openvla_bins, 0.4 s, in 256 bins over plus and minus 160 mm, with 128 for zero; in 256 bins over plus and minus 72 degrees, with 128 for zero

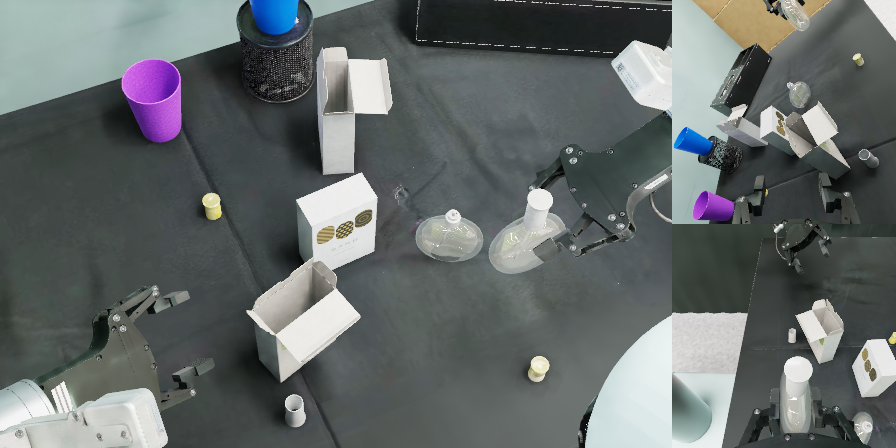R 171 4 880, -79 56 25, -39 -78 49, 28. L -127 92 870, 67 -34 66, 32 93 15, 53. Camera 961, 0 -53 -85

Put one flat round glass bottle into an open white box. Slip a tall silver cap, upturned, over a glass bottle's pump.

128 128 128 128 128 128 0 143 143 171 76 126 96 194
